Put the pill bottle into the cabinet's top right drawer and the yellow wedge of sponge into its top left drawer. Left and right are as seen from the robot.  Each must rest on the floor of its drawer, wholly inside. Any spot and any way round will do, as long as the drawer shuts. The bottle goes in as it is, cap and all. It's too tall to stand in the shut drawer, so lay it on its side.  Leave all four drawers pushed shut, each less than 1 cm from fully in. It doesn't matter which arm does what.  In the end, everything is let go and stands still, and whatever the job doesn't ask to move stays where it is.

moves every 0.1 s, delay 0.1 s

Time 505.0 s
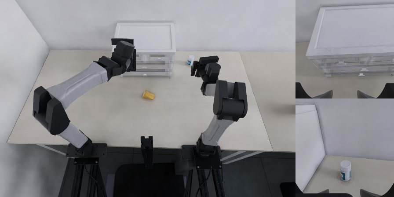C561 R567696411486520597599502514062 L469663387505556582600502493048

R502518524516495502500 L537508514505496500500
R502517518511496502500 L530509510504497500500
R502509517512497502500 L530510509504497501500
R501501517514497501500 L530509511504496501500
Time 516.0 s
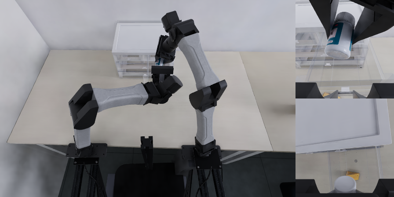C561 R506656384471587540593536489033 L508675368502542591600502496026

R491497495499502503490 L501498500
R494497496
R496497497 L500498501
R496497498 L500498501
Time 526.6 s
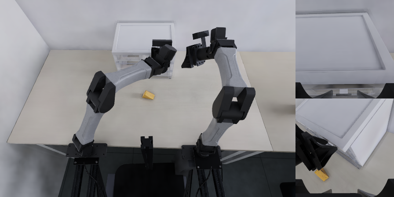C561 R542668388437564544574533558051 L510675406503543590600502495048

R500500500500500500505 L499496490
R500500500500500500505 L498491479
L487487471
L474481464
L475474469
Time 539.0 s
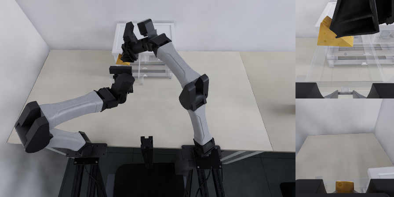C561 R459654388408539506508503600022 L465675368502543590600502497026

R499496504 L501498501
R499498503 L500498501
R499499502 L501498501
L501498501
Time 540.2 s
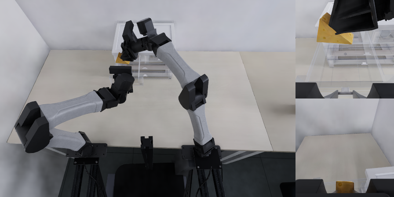C561 R459654389409540509511502599022 L465675368502543590600502497026

R505537498499498490490 L500498501
R505535498499498490490
R504532498499498491490
R503527498499498492490
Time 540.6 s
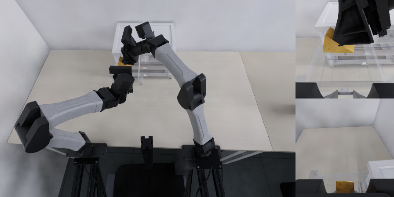C561 R460661389412547508510502600022 L465675368502543590600502496026

R503524498499498493490
R503519498500499494490
R502514499500499495490
R502512499501499496490
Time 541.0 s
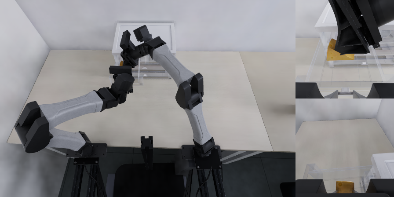C561 R460668389415552506509503600022 L465675368502543590600502496026

R502514499500499496490
R502514499500499496490
R502513499500499496490
R502512499500499497490
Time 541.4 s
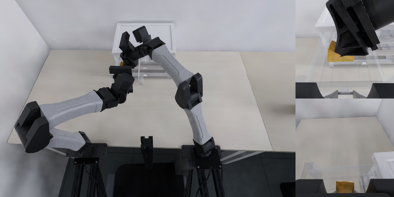C561 R460670389416554506509502600022 L465675368502543590600502496026

R502509499
R502507499
R502507499
R502506498
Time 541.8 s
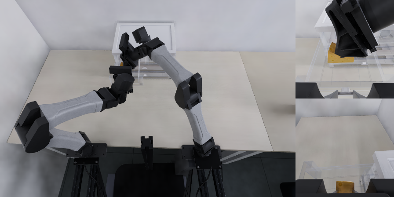C561 R460671389417555506508502600022 L465675368502543590600502496026

R502506498
R502504499
hold
R500497500
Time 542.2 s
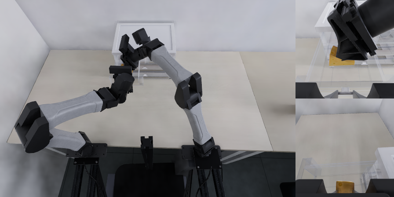C561 R460673388417556505508502600022 L465675368502543590600502496026

R500497500
R500497500
R500497500
R500497500
R500497500
R500497500
R500497500
R500497500
R500497500500500500526 L501500500500500499523
R500497500500500500526 L501500500500500499523
R500497500500500500525 L501500500500500499523
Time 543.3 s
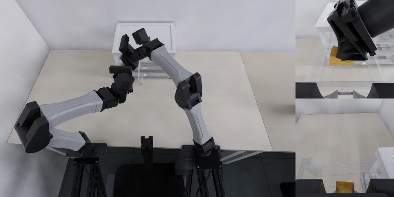C561 R461673388417556505508502600032 L465674368503542591600503496036

R500498500 L499507497
L497519495495499502500
L496522494494500503500
L496521494494500503500
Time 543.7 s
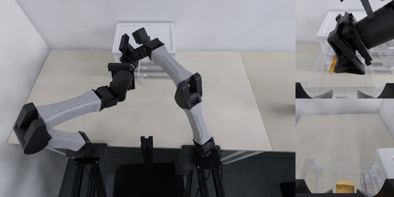C561 R461672388417556505508502600047 L466669370504538593600499496048

L496521494494500503500
L497519494495500503500
L498514495496501503500
L499507497498501502500
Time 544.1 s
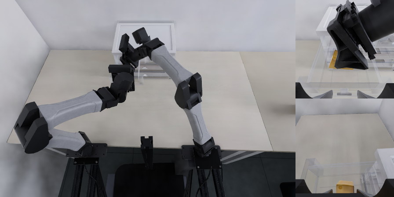C561 R461672388417556505508502600047 L465673369502541591600501497048

R507493499
R515484498
R524473496
R530465494
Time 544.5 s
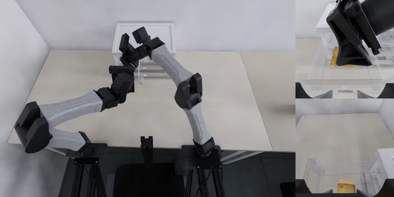C561 R462671388418557505507502600047 L465675368502542591600502497048

R530465494
R536466490500501502500
R540468486500502502500
R541471484499502502500
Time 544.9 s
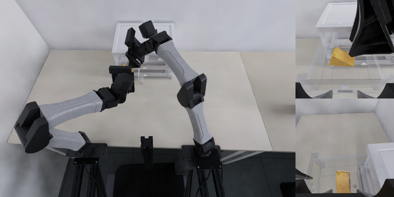C561 R470664388419558507510502599047 L465675368502543590600502496048

R542483486500505503500 L501498507
R541498488500507502500 L501498514
R537509489500507502500 L502498518
R529512498503508503500 L503495530
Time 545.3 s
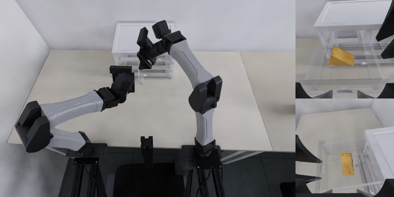C561 R485662383420560510517506598047 L465676369502544590600503496048

R525516503505510503500 L506489540502500497500
R516509504505508503500 L508484535504500496500
R508498508506505503500 L509484538504501496500
R501487510507503504500 L508484541505501497500
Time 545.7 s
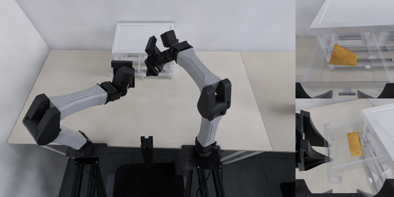C561 R493671381422561514524508597047 L464679377501546589600505497048

R501487507506502503500 L508484541505501496500
R502489504505502502500 L509484544505501496500
R503490503504502502500 L509485542504502496500
R503491502503502502500 L509485542504502497500
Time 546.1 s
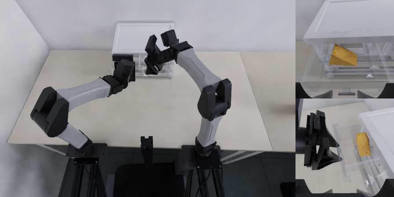C561 R492669383421559517524505597047 L465679387500547588600504497048

R503495501 L508485538505502496500
L508485531505502497500
R500503499 L508485527505501497500
R500504498 L508486525505501497500
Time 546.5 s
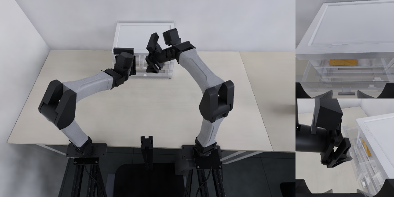C561 R493667384420557520526502597047 L465679396501547588600504497048

R500503499 L507486521505501497500
R500502499 L506485520504501497500
R500502499 L506485519504501497500
L506486520504501497500
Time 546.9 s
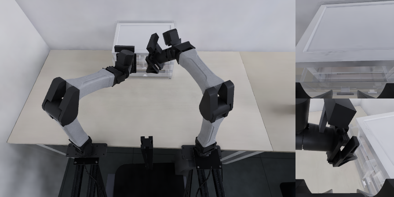C561 R493667383420557520526502597047 L466678400501546589600504496048

R500502499 L504487519504500497500
L504487517504500497500
L504487515504500498500
L503487512504500498500
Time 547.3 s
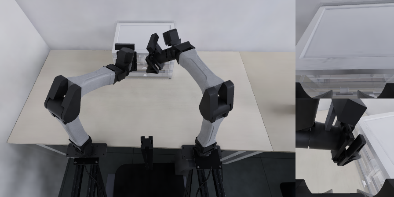C561 R493667383420557520526503597047 L466678403502546589600503496048

L503487511504500498500
L503487510504500498500
L503487510504500498500
L503488509504500498500
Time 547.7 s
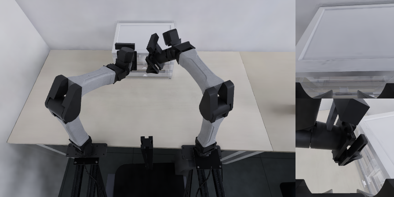C561 R493667383420557520526503597047 L467678404502546589600503496048

L501491507503500498500
L500494505
L500497503
L500498502
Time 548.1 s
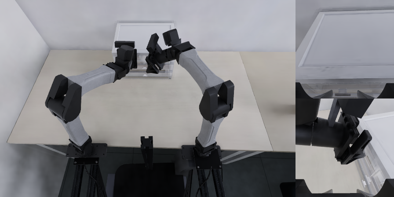C561 R493667383420557520526503597047 L467676405503544590600502495048

hold
hold
hold
hold
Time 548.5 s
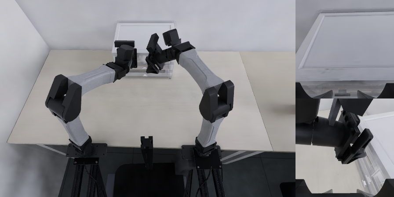C561 R493667383420557520526503597047 L468675406504543590600501495048

hold
L499497490
L498493481
L498488472
L495484466
L495486464
L494495470497499502500
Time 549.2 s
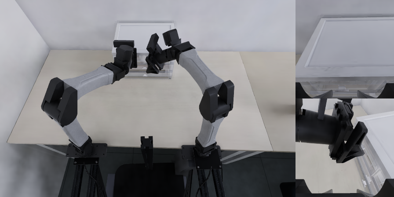C561 R493667383420557520526503597047 L468669402505540592600500495048

L491499467495498503500
L490499462494498504500
L490502465494498504500
L491503474495498503500
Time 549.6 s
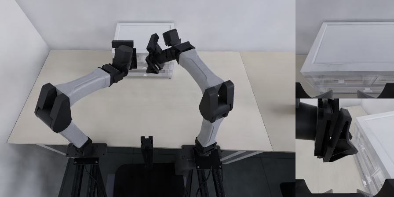C561 R493667383420557520526503597047 L469664396505539592600499495048

L490509483495498503500
L489515486494498504500
L490515486494498504500
L491514487495499503500
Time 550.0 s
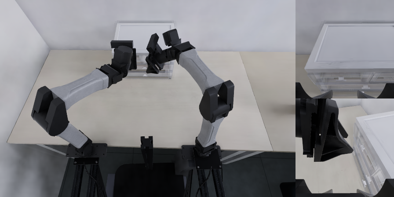C561 R493667383420557520526503597047 L469662393505539592600499495048

L492511489496499503500
L496505492
L499499496
L501498498
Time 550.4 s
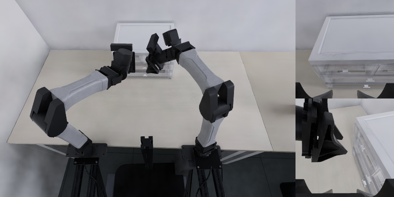C561 R493667383420557520526503597047 L466666390502543590600502496048

hold
hold
hold
hold
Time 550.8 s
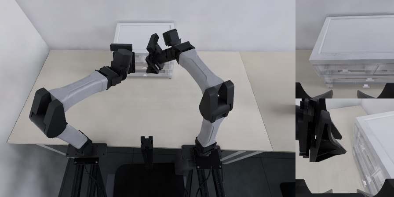C561 R493667383420557520526503597047 L466665390502543590600502496048

hold
hold
hold
hold
L501499501
L501499501
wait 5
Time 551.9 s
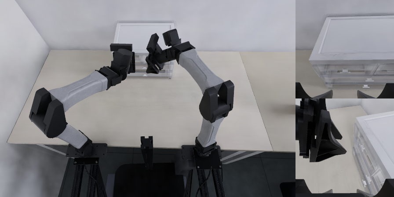C561 R493667383420557520526503597047 L466665390502543590600502496048

done
